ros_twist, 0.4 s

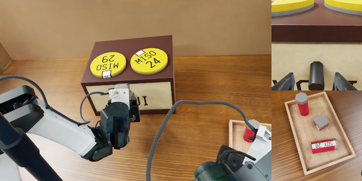R 132 -329 203, 63 -29 -72, -41 -91 0, 95. L 386 20 134, 98 10 -15, 11 -99 1, 42. Camera -116 -201 700, 66 24 -71, 18 -97 -16

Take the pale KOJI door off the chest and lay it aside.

right_twist: {linear: {x: 0.000, y: 0.000, z: 0.000}, angular: {x: 0.00, y: 0.00, z: 0.00}}
right_gripper: {position: 0.095}
left_twist: {linear: {x: 0.026, y: 0.002, z: -0.003}, angular: {x: 0.00, y: 0.00, z: 0.00}}
left_gripper: {position: 0.042}
